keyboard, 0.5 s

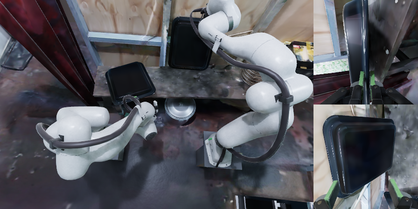R 298 797 855, 4 91 41, -7 41 -91, 86. L -123 1107 532, -33 40 86, 14 92 -38, 8. Camera 1220, 2 91 41, 100 -2 0

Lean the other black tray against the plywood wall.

L> a11 r112 w45 k16 q1 l6 x8
